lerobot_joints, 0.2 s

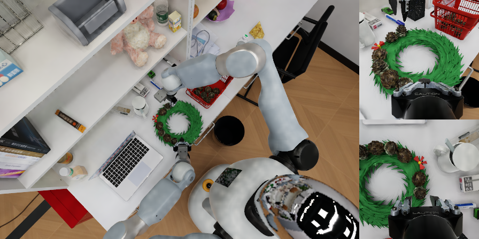R joints -130 -76 55 83 74 -17 -35, 543 -133 108, 7 8 -99, 100 0 7, 46. L joints 10 -50 74 -120 -81 20 -45, 365 -54 38, 47 -48 -74, -71 -71 1, 0. Camera 223 118 1227, 18 -20 -96, -73 -68 0
{"right_j1.pos": -129.6, "right_j2.pos": -76.3, "right_j3.pos": 54.8, "right_j4.pos": 82.7, "right_j5.pos": 74.4, "right_j6.pos": -17.4, "right_j7.pos": -34.7, "right_grip.pos": 45, "left_j1.pos": 10.2, "left_j2.pos": -49.7, "left_j3.pos": 73.8, "left_j4.pos": -120.0, "left_j5.pos": -80.7, "left_j6.pos": 19.7, "left_j7.pos": -45.3, "left_grip.pos": 0}

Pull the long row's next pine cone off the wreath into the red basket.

{"right_j1.pos": -130.5, "right_j2.pos": -76.2, "right_j3.pos": 55.3, "right_j4.pos": 82.0, "right_j5.pos": 74.1, "right_j6.pos": -17.6, "right_j7.pos": -34.4, "right_grip.pos": 45, "left_j1.pos": 10.2, "left_j2.pos": -49.7, "left_j3.pos": 73.8, "left_j4.pos": -120.0, "left_j5.pos": -80.7, "left_j6.pos": 19.7, "left_j7.pos": -45.3, "left_grip.pos": 0}
